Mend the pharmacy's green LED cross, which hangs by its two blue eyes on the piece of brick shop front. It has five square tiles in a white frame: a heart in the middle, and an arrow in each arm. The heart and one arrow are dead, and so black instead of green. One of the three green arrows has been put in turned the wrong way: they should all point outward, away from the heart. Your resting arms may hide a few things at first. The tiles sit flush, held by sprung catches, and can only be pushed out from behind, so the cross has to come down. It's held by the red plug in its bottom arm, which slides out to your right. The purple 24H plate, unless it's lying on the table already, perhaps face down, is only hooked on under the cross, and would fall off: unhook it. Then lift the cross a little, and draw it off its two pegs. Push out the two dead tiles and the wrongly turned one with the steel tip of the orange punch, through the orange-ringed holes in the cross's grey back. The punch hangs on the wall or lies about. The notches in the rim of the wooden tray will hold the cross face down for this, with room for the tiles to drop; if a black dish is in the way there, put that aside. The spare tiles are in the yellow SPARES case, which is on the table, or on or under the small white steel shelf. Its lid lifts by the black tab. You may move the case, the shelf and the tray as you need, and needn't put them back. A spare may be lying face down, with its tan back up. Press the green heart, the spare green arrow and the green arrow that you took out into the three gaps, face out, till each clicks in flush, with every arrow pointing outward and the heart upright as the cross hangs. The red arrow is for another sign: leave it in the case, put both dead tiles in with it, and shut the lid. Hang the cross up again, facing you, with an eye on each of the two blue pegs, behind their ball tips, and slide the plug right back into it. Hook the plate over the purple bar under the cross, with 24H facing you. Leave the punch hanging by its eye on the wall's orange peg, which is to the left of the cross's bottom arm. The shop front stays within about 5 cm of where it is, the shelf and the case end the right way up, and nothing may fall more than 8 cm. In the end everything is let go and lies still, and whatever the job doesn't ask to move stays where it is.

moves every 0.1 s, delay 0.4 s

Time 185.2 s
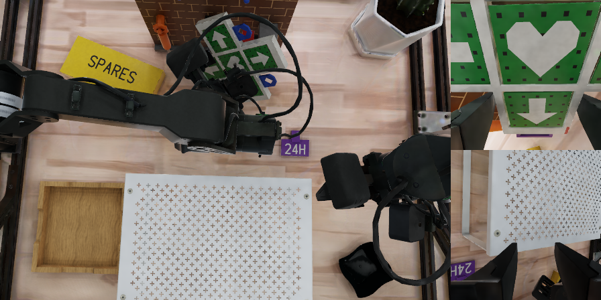C582 R534627251443578474420440495028 L492656312504559581559564451061

L500489513507484471490
L499488514507486471490
L499488514507486471490
L500491510506490479490
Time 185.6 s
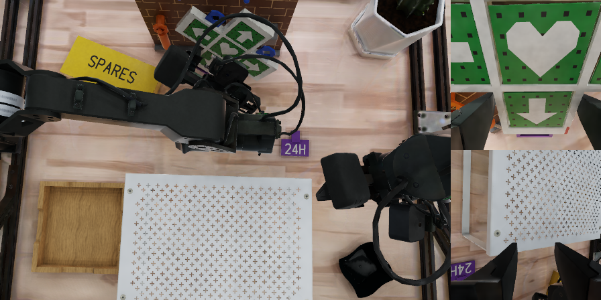C582 R534627251443578474420440495028 L493654316504549587588540474061

L500493507504493486490
L500496504502497494490
L501497501501499497490
L500498500
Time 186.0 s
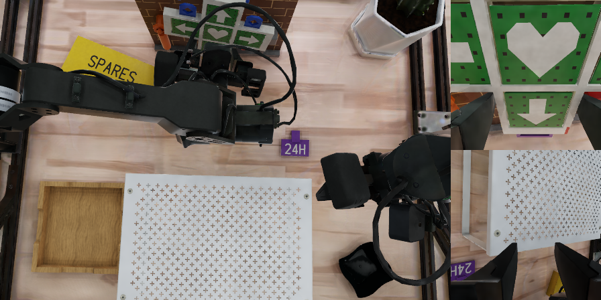C582 R534627251443578474420440495028 L493650321504540592600505494061

hold
hold
hold
L500498500
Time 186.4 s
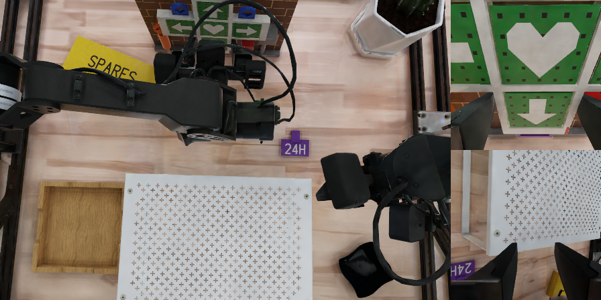C582 R534627251443578474420440495028 L493650322504539592600500496061

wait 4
L500499504
L499498508501499499490
L499499510
L499499510
L500500510
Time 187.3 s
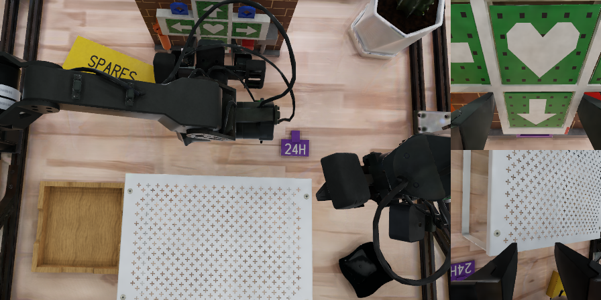C582 R534627251443578474420440495028 L493649322504538592600500496061

L500499510
L500500508
L500500507
L500500504
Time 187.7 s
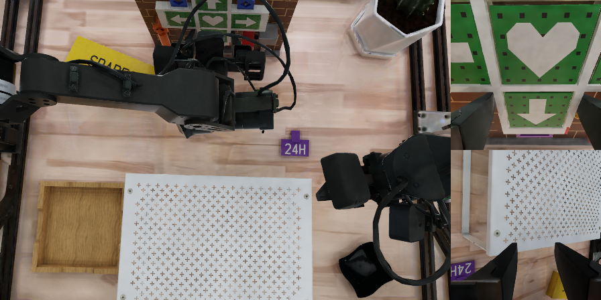C582 R534627251443578474420440495028 L493649326503537593600499497061

L500500502
L500502501
L500504501
L500505501
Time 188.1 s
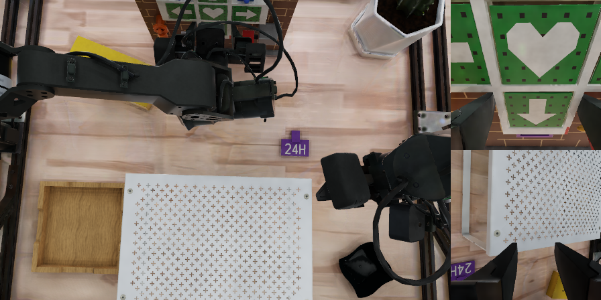C582 R534627251443578474420440495028 L493649328504538593600499496061

L500505501
L500504500
L499502501
hold
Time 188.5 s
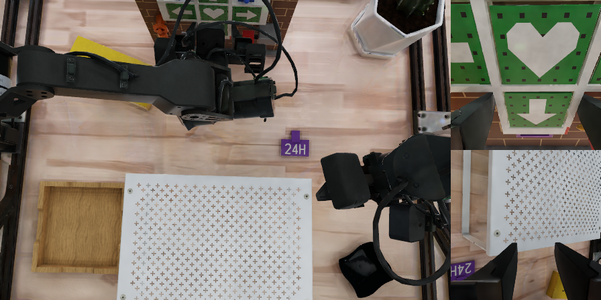C582 R534627251443578474420440495028 L493649328504538593600499496061

hold
hold
L499502501
hold
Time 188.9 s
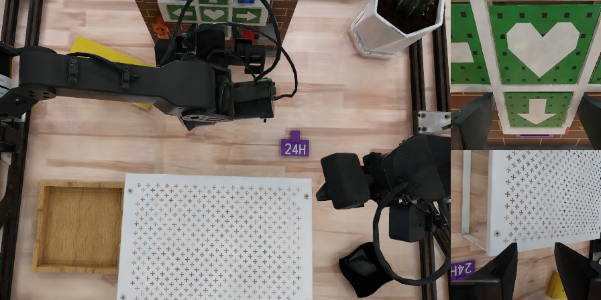C582 R534627251443578474420440495028 L493650328504537593600499496061

R498501503499504499508 L500500501500500500516
R497503505498509497508 L500501501500500501516
R494506513496520493506 L500498494500500500514
R491508519494529490500 L501496487
R489509524493536490500 L500492475
R488511525493539491500 L499489470498500500500
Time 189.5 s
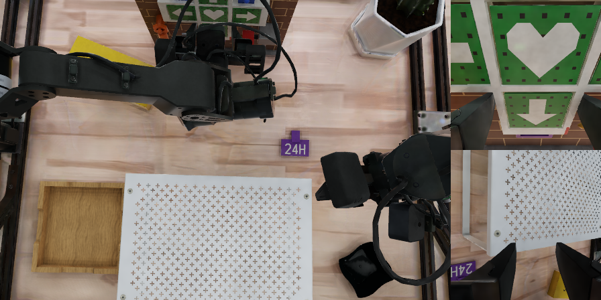C582 R534628252443578476419441500034 L492650329503537593600499497073

R488511526494541493500 L494485470493502496500
R488510526495541495500 L489483473488504492500
R488510526495541497500 L477476474481505487500
R488511527496541499500 L468468471476507484500
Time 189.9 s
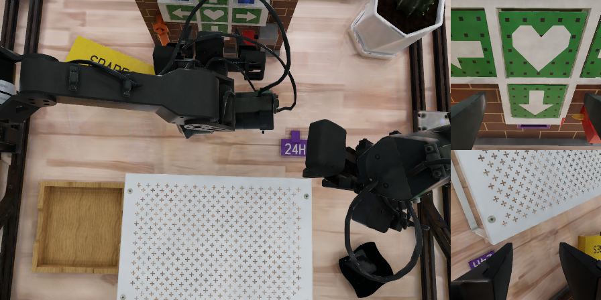C582 R530632260447584495422453542035 L492647321503537593600499497075

R488510527497541501500 L461462473474507482500
R488510527498542503500 L458461475474507482500
R488510527500541506500 L462465479477507484500
R488511527501541507500 L467469481479506486500
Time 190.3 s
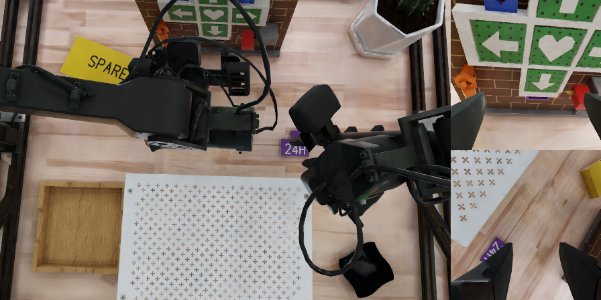C582 R526636271455587519456460581035 L484636310516557581598481494075

R487511528502540510500 L478479487486504491500
R488511528503540512500 L486487490491503494500
R487510529505539514500 L494495495496502498500
R487510528507538516500 L498498498
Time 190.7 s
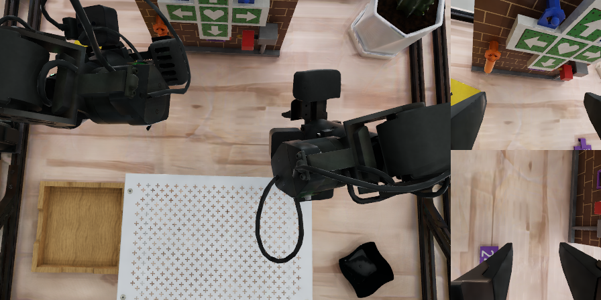C582 R522641281467585542510459591035 L469621302536574556591458497075

R487510528509535518500
R487511529510534520500
R486511529511533523500
R486510530512531524500
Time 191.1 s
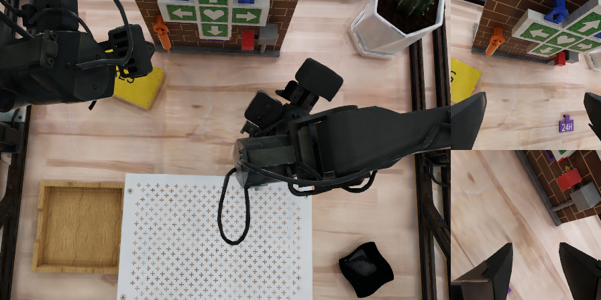C582 R517645293482576563562459567035 L465618300541577549589454499075

R487509528513527525500
R488509527514524524500
R491507520511517518500
R493504513507511512500
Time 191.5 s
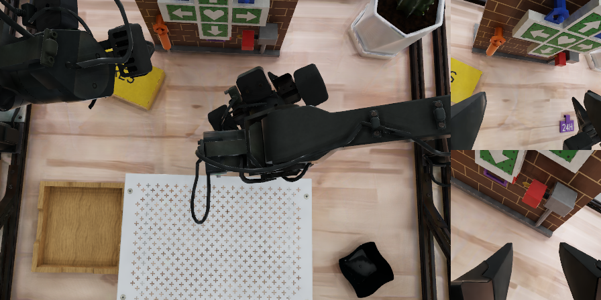C582 R512650304494560580594476525035 L465618300541577549589454498075

R497502505503504505500
hold
hold
hold
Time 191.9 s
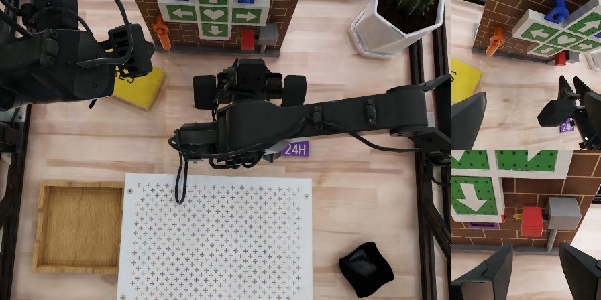C582 R508654313503546589600498498035 L465618300541577549589454498075

hold
hold
hold
hold
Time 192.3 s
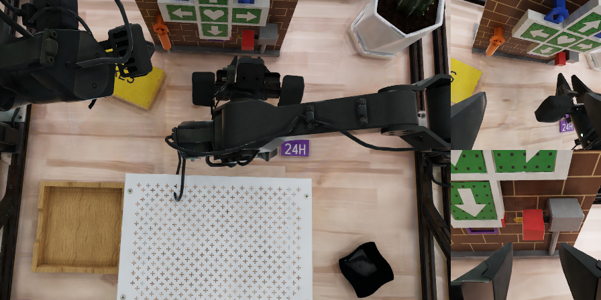C582 R508654313503545589600500497035 L465618300541577549589454498075

R500501504
R500503508
R501507513
R501508516
R500509516
R500507514
R500505511
R500504509
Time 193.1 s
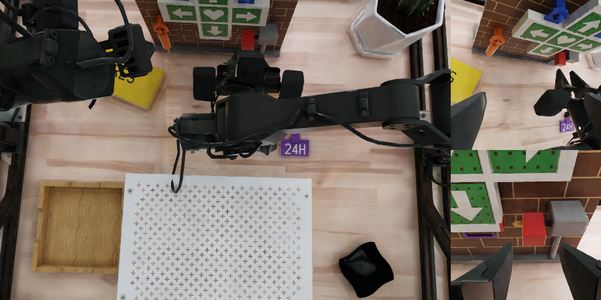C582 R508656318503545589600500497035 L465618300541577549589454498075

R500503505501500500494
R500501502501500500494
R500500500500500500488
R500500500500500500488
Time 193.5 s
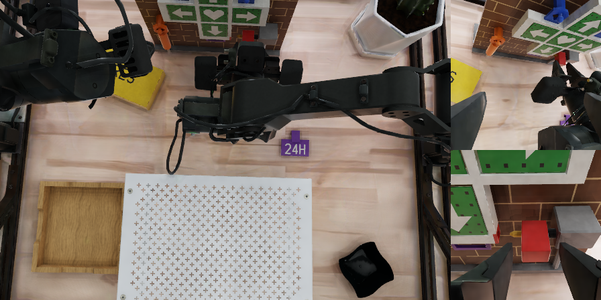C582 R509659322503545589600500497035 L465618300541577549589454498075

R500500500500500500488
R499500499500500500488
R500501500500500500494
R500499501500500500494
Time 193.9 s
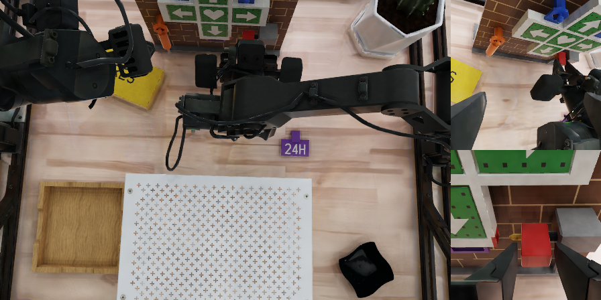C582 R509659323503545589600500497022 L465618300541577549589454498075

R500500500500500500494
R500501500500500500504
hold
hold
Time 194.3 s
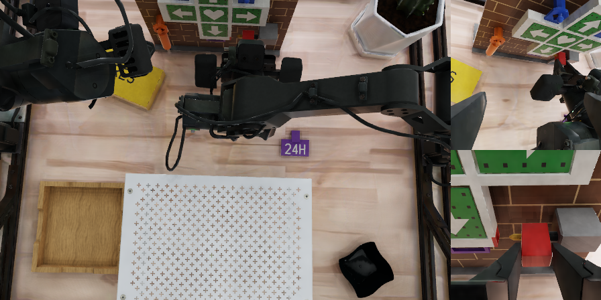C582 R509659323503545589600500497022 L465618300541577549589454498075

R498500500
R496500500
R496500500
R496500500
R496500500
R495500500
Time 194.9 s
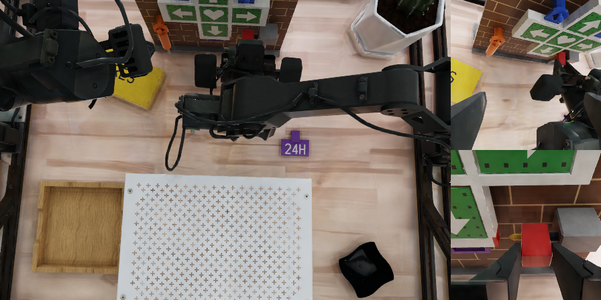C582 R508659323503545589600500497022 L465618300541577549589454498075

R496500500
R496500500
R495500500
R495500500
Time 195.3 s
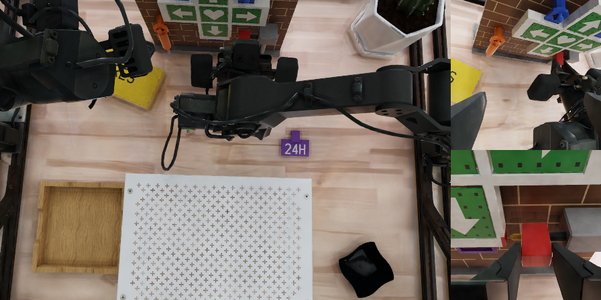C582 R506659323503545589600500497022 L465618300541577549589454498075

R496499500
R496499500
R495500499
R496500500
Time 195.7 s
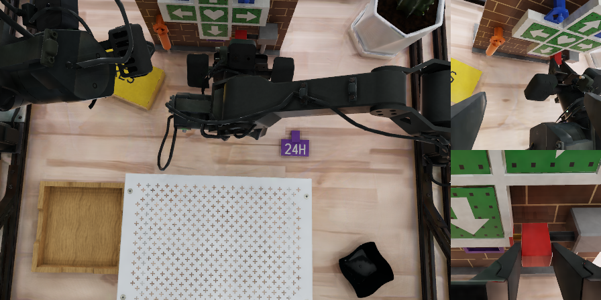C582 R505659323503545589600500497022 L465618300541577549589454498075

R498500500
hold
hold
hold
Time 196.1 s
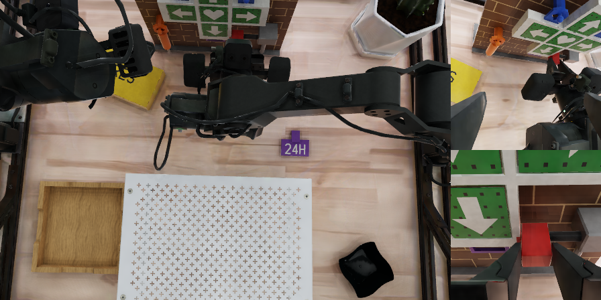C582 R504659323503545589600500497022 L465618300541577549589454498075

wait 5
R499499500500500500514
R499500499500500500512
R499500500500500501508
hold
hold
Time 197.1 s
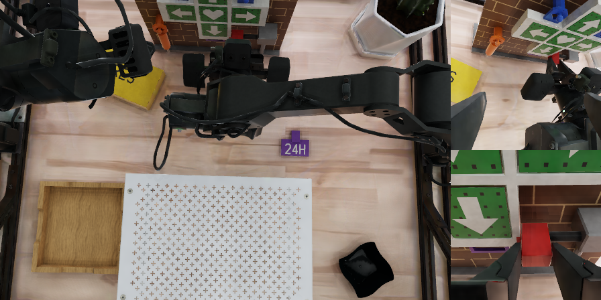C582 R503659323503545589600500497025 L465618300541577549589454498075

hold
R500497494
R500493488
R500489476498500500500
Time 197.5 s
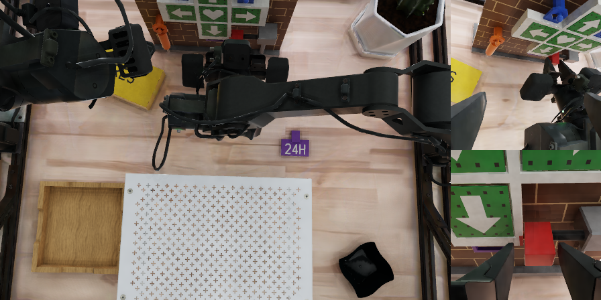C582 R503659323503545589600501497033 L465618300541577549589454498075

R501487468496500500500
R508494467484499500540
R515505471473499500540
R522515472463499500530
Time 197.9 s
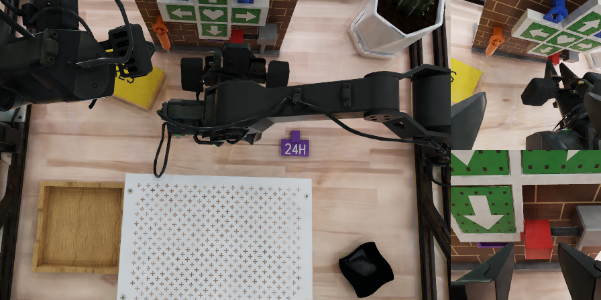C582 R502656319502545589600501497033 L465618300541577549589454498075

R527520469459499500511
R533525469457499500500
R536528470457499500500
R538530470458499500500
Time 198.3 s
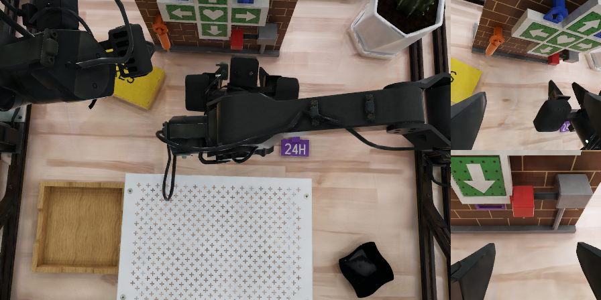C582 R508656305502571570600500497072 L465618300541577549589454498075

R538530469458499500500
R536527471459499500500
R534524471460498500500
R524517479472499500500
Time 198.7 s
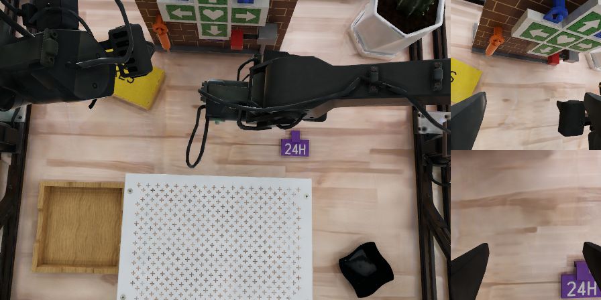C582 R522666293501598518600500497074 L465618300541577549589454498075

R516510486482499500500
R506504494492500500500
R502501498
hold
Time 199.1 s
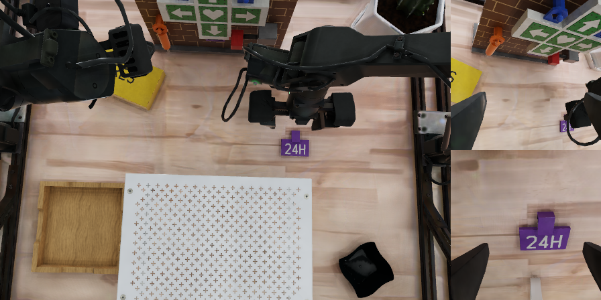C582 R535675282500594466600500498074 L465618300541577549589454498075

hold
hold
R500505498
R500510497
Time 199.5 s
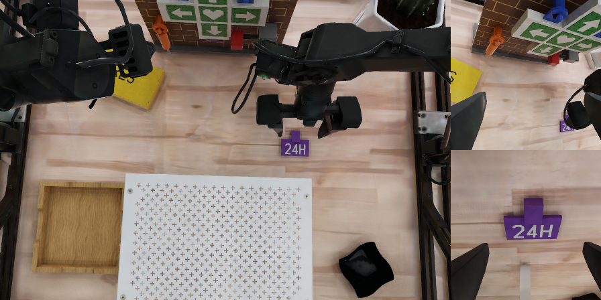C582 R536675280499592461600500498074 L465618300541577549589454498075

R500515495
R500518493500500501500
R500517493
R499515494
R499512495
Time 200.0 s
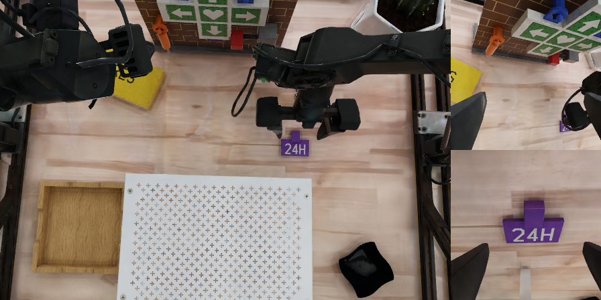C582 R536679280499592461600500498074 L465618300541577549589454498075

R500510496
R499505498500500500494
R500502499500500500494
R500500500500500500488
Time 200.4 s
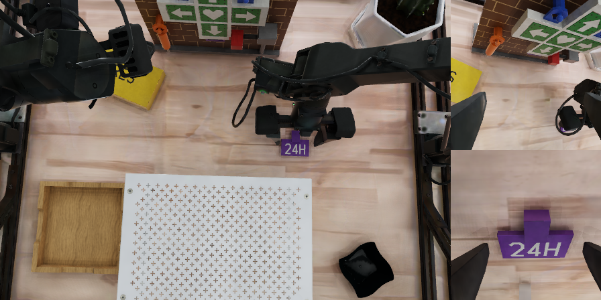C582 R536685277499592461600501498074 L465618300541577549589454498075

R500500500500500500488
R499500500500500500488
R500501500500500500488
R500500500500500500488
